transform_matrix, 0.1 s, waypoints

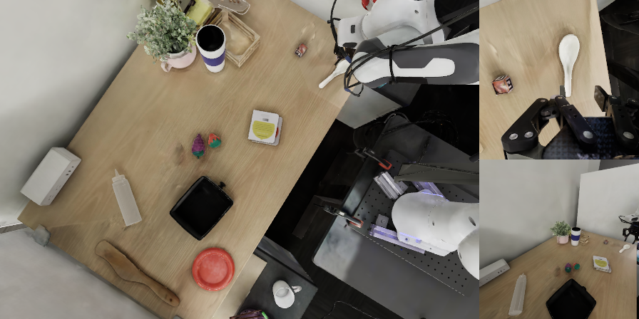R 435 -288 97, -1 1 -100, -95 32 2, 48. Camera 537 194 902, 4 -7 -100, -86 -51 0
matrix: -0.321 -0.947 -0.014 0.435 -0.947 0.321 0.013 -0.288 -0.008 0.017 -1.000 0.097; gripper: 0.048

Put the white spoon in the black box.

matrix: -0.330 -0.944 -0.006 0.442 -0.944 0.330 0.005 -0.295 -0.003 0.008 -1.000 0.081; gripper: 0.049
